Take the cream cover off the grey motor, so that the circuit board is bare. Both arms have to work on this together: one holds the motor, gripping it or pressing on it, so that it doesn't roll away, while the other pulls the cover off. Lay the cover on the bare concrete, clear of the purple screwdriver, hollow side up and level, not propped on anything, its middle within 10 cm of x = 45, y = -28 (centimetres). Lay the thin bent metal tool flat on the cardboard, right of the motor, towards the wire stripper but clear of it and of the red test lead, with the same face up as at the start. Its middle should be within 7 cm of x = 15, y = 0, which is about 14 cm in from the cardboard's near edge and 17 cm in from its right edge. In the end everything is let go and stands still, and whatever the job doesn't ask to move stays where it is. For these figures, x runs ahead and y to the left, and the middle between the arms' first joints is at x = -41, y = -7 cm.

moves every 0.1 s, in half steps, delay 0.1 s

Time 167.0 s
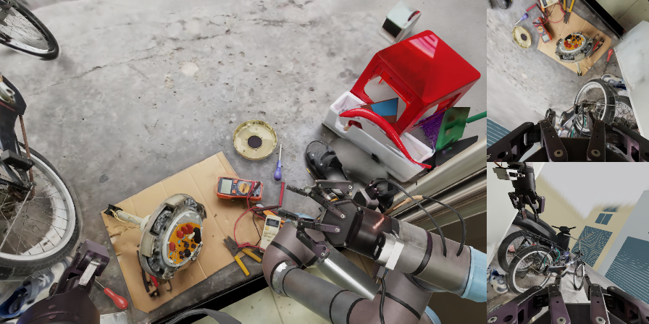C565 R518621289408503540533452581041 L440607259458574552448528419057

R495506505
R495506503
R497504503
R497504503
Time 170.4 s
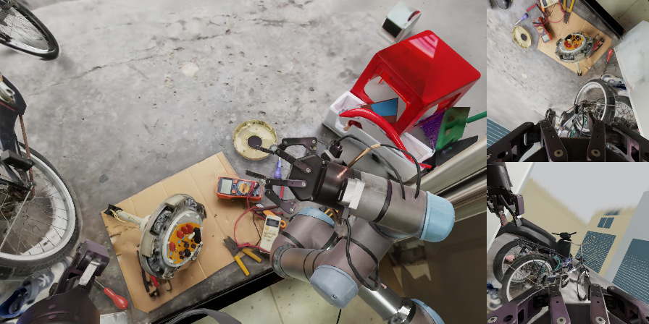C565 R502614307405498532530458585041 L440607259458574552448528419057

R470490541497496503500
R470490541496496505500
R470490541496496505500
R470490541496496505500
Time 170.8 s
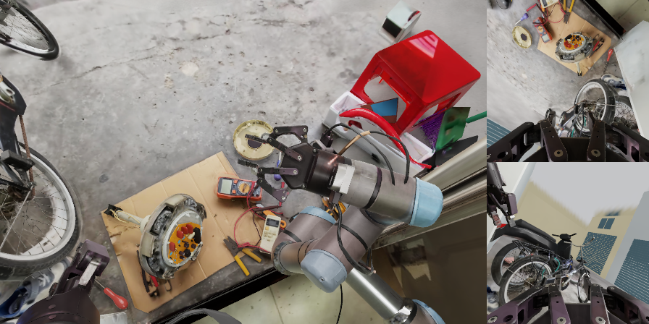C565 R499612312405497531529459586041 L440607259458574552448528419057

R470490541497496503500
R470490541499496504500
R468490541
R468492539499496504500
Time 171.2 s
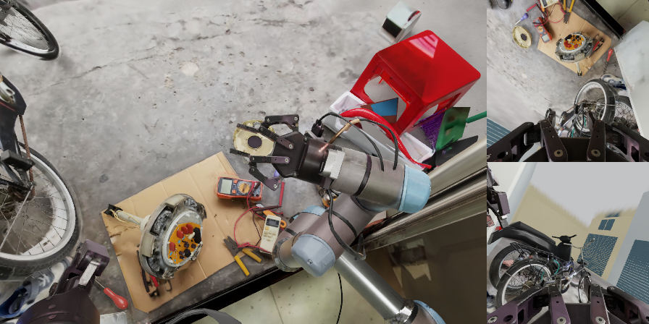C565 R495611316404495529528460587041 L440607259458574552448528419057

R468492539499496504500
R468492539499496504500
R468492541499496504500
R468492541499496504500
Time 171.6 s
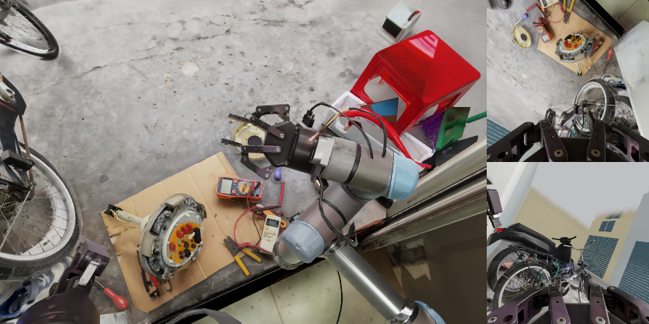C565 R492610320404494528528461588041 L440607259458574552448528419057

R470492539499496504500
R469492537498496506500
R469490535498496506500
R468488533498496506500
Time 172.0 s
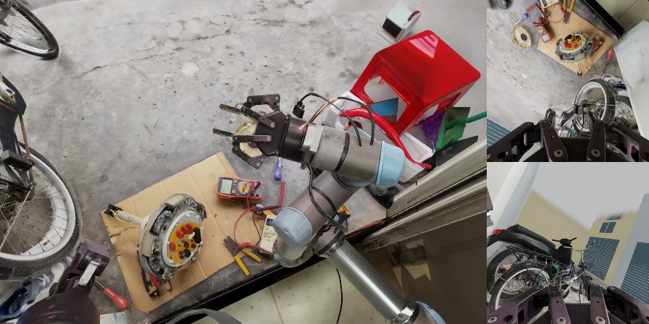C565 R488609325404492526527461588041 L440607259458574552448528419057

R467488534499496504500
R466488532501496504500
R468484533501496504500
R468484533501496504500
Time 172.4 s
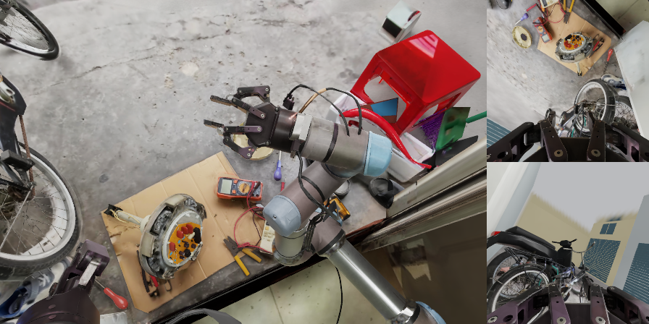C565 R483608329403491524526462589041 L440607259458574552448528419057

R473486528501496504500
R473486523501496504500
R469486522500496506500
R467484522500496506500
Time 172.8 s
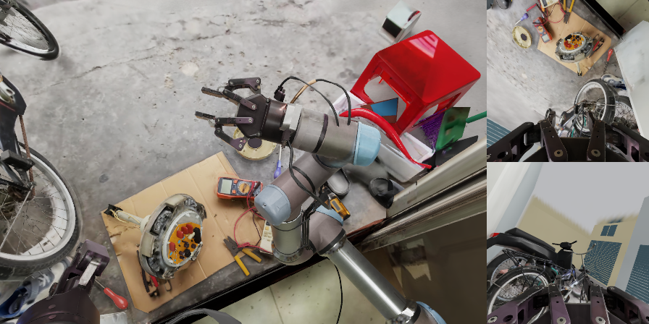C565 R479607332403489523525462589041 L440607259458574552448528419057

R463482521500496506500
R461482520500494506500
R459482520501494504500
R459482520501494504500
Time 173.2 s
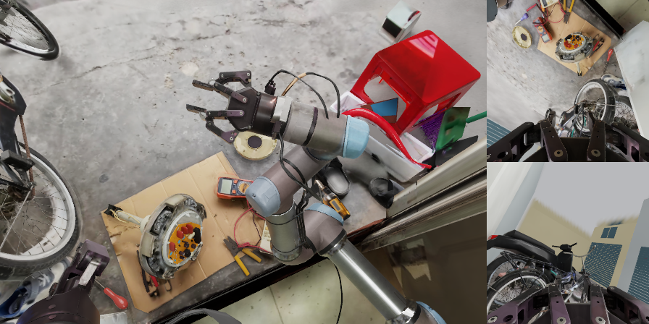C565 R475606335403487521524463590041 L440607259458574552448528419057

R467484516501496504500
R466484511501496504500
R465482507503496505500
R461480506503496505500
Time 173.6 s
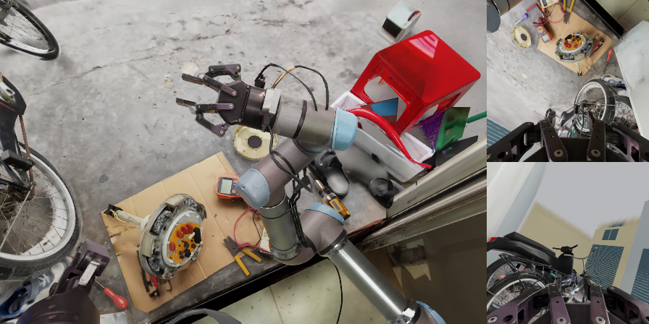C565 R470604337403485519523463590041 L440607259458574552448528419057

R459480505502496507500
R457478505502496507500
R455478504500496506500
R455478504500496506500
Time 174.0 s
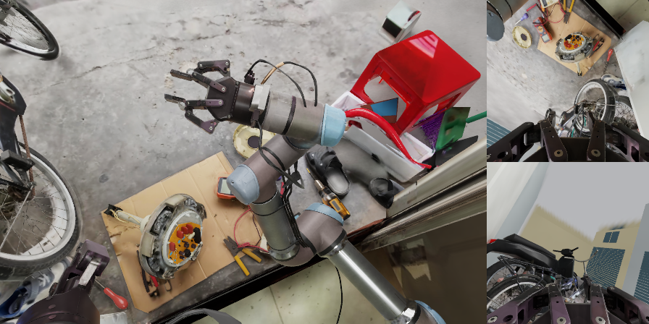C565 R465603338403482517523462590041 L440607259458574552448528419057

R460480503501496504500
R461480499501496504500
R462480495501496504500
R460478493501496504500
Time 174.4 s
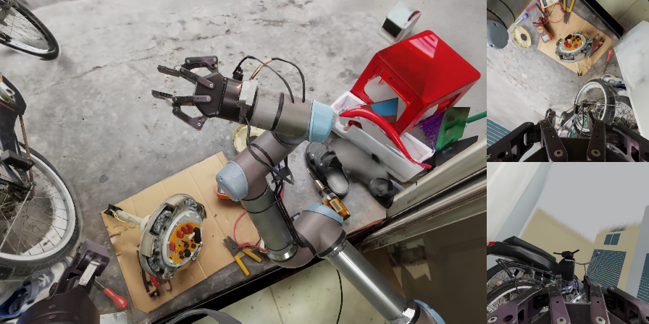C565 R460601338403481516522463590041 L440607259458574552448528419057

R459478491501496504500
R457476490501496504500
R455476489501496504500
R455476489501496504500
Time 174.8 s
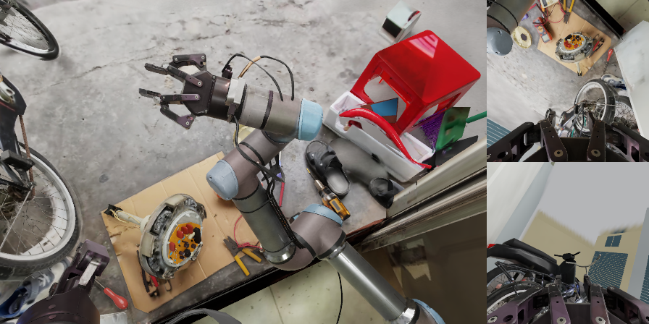C565 R454599338403479514521463590041 L440607259458574552448528419057

R458478488501496504500
R458478486501496504500
R459480484
R459480482501498504500
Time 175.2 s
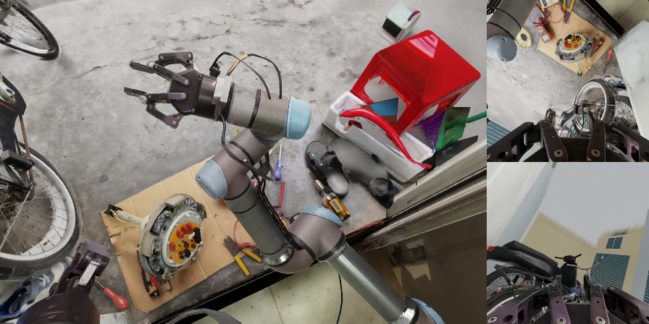C565 R449597336403477512520463591041 L440607259458574552448528419057

R457480482499498504500
R458480480499498504500
R458480480499496504500
R458480480
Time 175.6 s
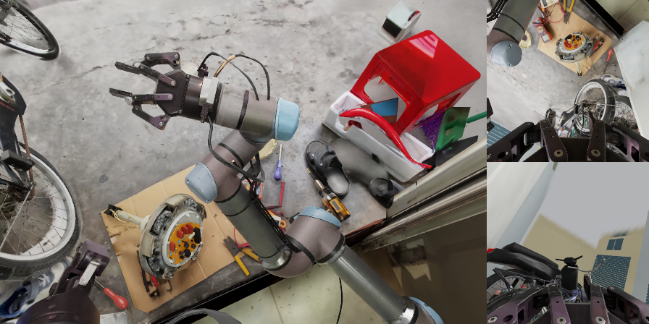C565 R444595334404476511520463591041 L440607259458574552448528419057

R458482480
R458486480499496502500
R457490482
R457492482498496501500
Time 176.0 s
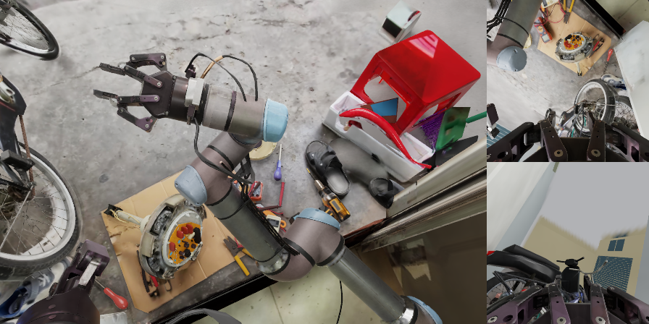C565 R438594332404475510519464591041 L440607259458574552448528419057

R457494482
R455496481496496499500
R455496481
R455498481
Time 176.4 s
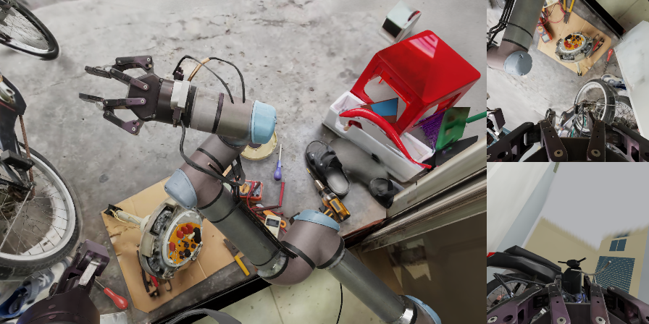C565 R432594330403476509517465592041 L440607259458574552448528419057

R457498482496498499500
R458504486497498497500
R460508489495498496500
R461514491495498495500
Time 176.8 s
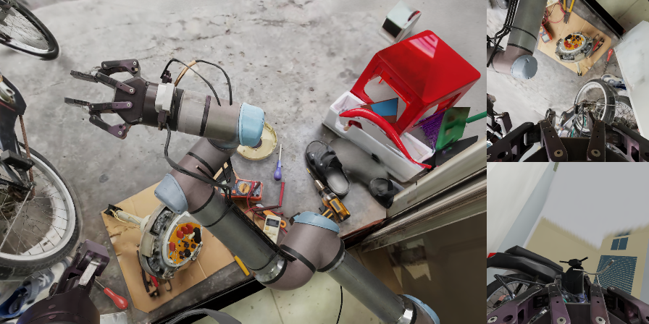C565 R427595328403477508516466593041 L440607259458574552448528419057

R460518493495498495500
R460520493495496495500
R460522495495496495500
R460522495494496492500
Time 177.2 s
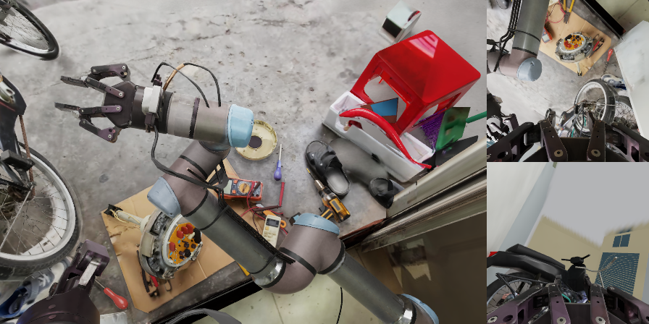C565 R422598328403479508514467593041 L440607259458574552448528419057

R462522495494498492500
R466524497494498492500
R467528499494498492500
R469530500494498492500
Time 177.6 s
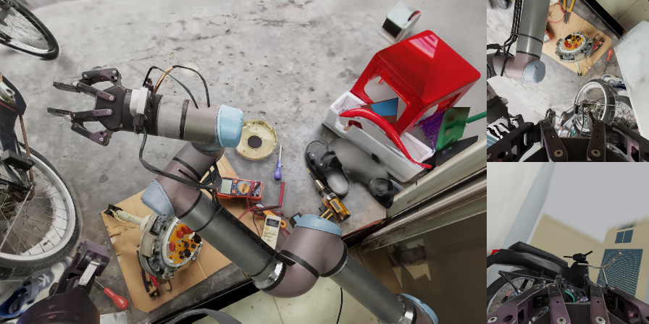C565 R417601328402483507512469594041 L440607259458574552448528419057

R470532502494498492500
R472532503494498492500
R472532503494500490500
R472532503494500490500
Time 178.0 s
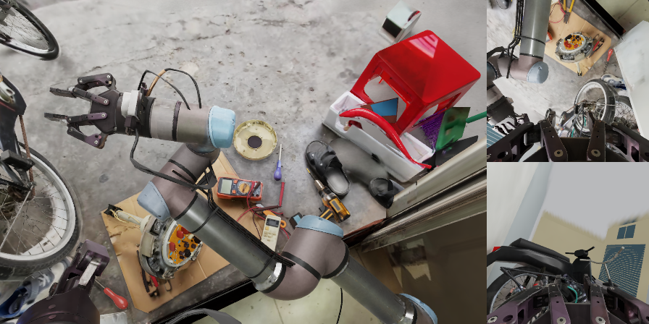C565 R413606328401486507510471595041 L440607259458574552448528419057

R472532503494500490500
R474536505494500490500
R476536506494498490500
R477538506494498490500
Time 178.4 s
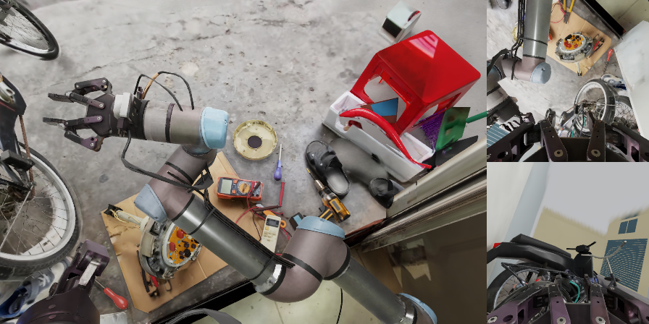C565 R410610329401491507509473596041 L440607259458574552448528419057

R477538506494498490500
R477538506493498490500
R477538506493498490500
R477540508493500490500
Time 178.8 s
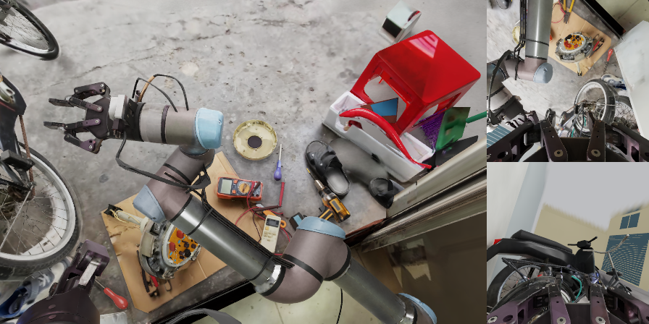C565 R407615329400495507508475596041 L440607259458574552448528419057

R474544509493500490500
R474548511493500490500
R474550511493500490500
R476550512493500490500
